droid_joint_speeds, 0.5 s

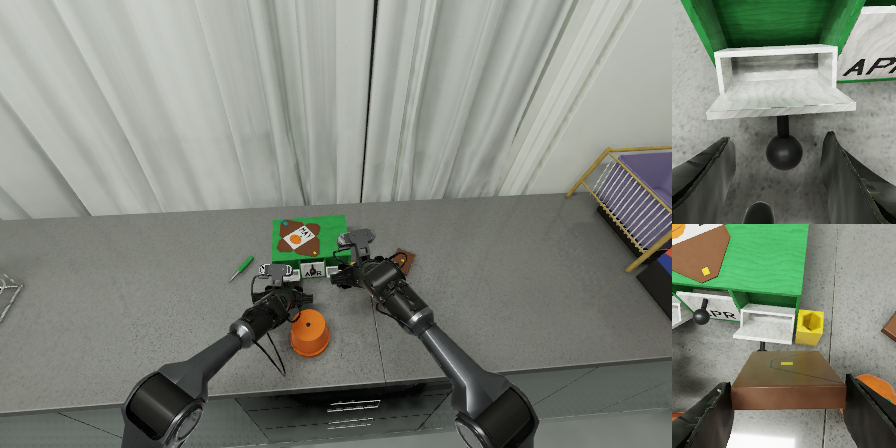R joints 29 91 -89 -15 55 28, 399 -108 181, 63 13 -76, 17 -98 -2, 58. L joints -36 106 -75 39 31 -63, 435 76 39, 67 -6 -74, -9 -100 0, 45. Camera -50 -27 854, 66 -4 -75, -7 -100 0

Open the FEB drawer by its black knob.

[0.01, 0.01, 0.00, -0.01, -0.01, 0.02, 0.52, -0.04, -0.17, 0.08, -0.06, 0.09, 0.05, 0.55]
